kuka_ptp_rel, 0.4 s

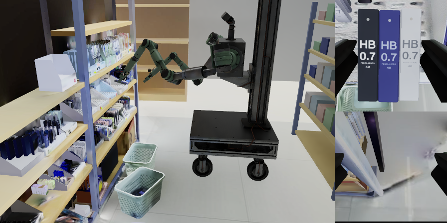R joints 121 -82 -66 -103 13 88 -6, 734 -416 558, 74 3 -67, 4 -100 0, 75. L joints 10 109 -66 -51 -5 96 -45, 805 57 675, 57 -3 -82, -6 -100 0, 58. Torso joints 227. Base. Camera 196 2068 1194, 13 -93 -34, -99 -13 0

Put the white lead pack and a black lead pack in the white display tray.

L: PTP_REL {A1 -2.91, A2 0.42, A3 -1.49, A4 9.85, A5 -0.01, A6 -7.08, A7 1.43}
L: GRIP(53.4)
